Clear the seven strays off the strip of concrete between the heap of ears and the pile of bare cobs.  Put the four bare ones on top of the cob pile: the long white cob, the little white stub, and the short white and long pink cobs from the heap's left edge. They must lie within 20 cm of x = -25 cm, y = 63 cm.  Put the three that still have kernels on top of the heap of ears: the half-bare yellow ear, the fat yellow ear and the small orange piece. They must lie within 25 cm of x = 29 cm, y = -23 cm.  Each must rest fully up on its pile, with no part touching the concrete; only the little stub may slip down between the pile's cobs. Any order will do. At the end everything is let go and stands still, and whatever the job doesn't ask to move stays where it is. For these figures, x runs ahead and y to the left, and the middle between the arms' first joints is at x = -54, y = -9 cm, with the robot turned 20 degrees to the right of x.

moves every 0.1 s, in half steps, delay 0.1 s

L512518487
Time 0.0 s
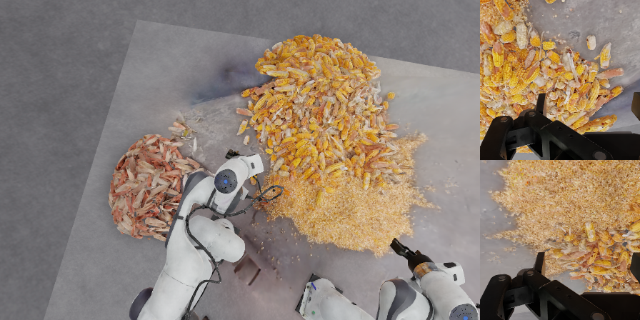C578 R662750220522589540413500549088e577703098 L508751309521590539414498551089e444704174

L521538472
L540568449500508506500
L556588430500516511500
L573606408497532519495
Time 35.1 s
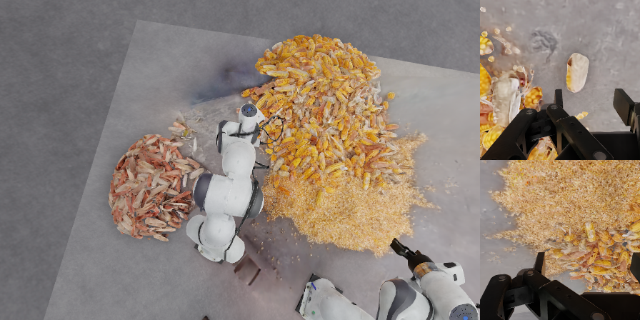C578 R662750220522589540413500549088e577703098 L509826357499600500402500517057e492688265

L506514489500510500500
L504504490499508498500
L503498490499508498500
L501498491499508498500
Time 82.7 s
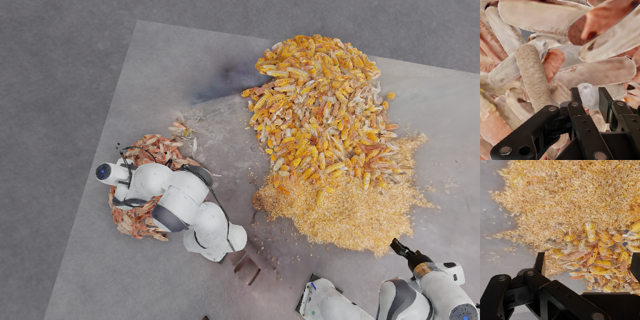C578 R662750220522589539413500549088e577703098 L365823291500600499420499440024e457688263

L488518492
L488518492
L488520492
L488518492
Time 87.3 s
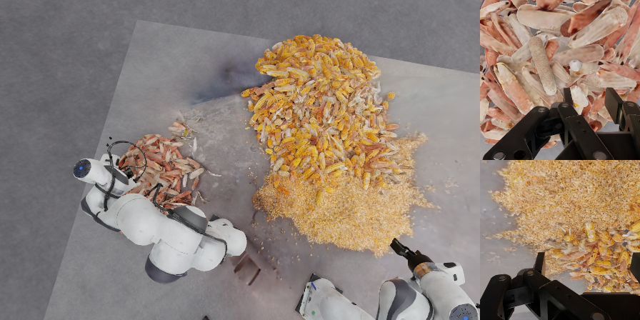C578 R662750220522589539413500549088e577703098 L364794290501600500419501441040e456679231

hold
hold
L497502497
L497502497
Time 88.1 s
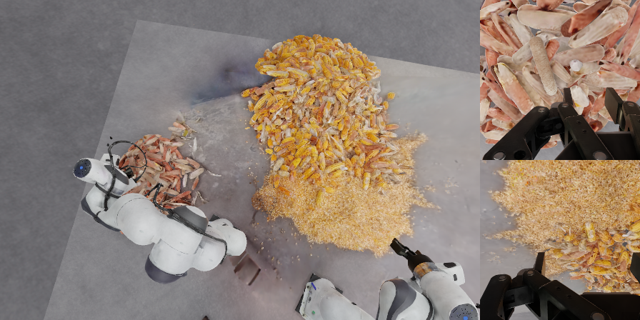C578 R662750220522589539413500549088e577703098 L364794290501600500419501441040e456679231

L497502499
L497502499
L497502499
L497502499
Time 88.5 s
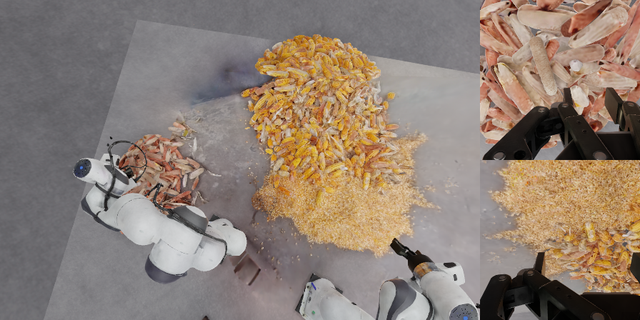C578 R662750220522589539413500549088e577703098 L364794290501600500419501441040e456679231

L497502499
L496500500
done
